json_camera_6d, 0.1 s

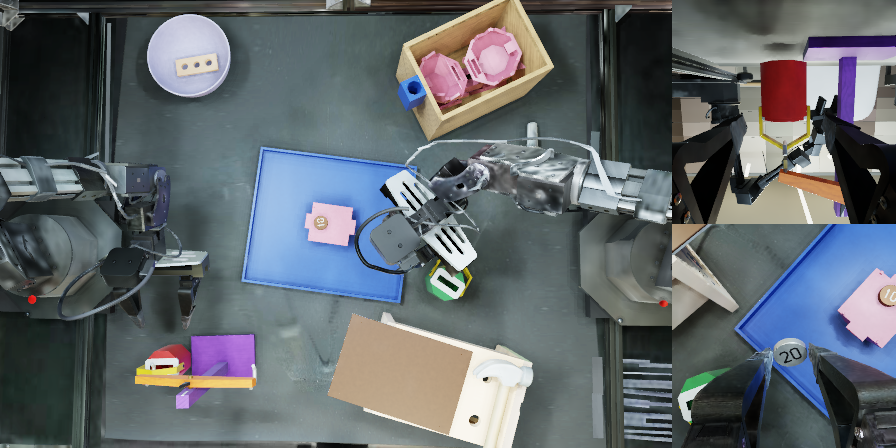R 86 40 748, -40 49 77, -60 -78 18, 26. L -262 149 777, 1 97 24, 100 0 -3, 60. Camera 853, -3 -7 -100
{"right": {"position": [0.086, 0.040, 0.748], "rotation": [-0.693, 0.387, -0.608, -0.598, -0.780, 0.185], "gripper": 0.026}, "left": {"position": [-0.262, 0.149, 0.777], "rotation": [0.034, -0.241, 0.970, 0.999, 0.000, -0.035], "gripper": 0.060}}

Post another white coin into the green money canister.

{"right": {"position": [0.107, 0.048, 0.741], "rotation": [-0.600, 0.316, -0.735, -0.636, -0.746, 0.198], "gripper": 0.022}, "left": {"position": [-0.263, 0.149, 0.777], "rotation": [0.034, -0.242, 0.970, 0.999, 0.003, -0.034], "gripper": 0.060}}
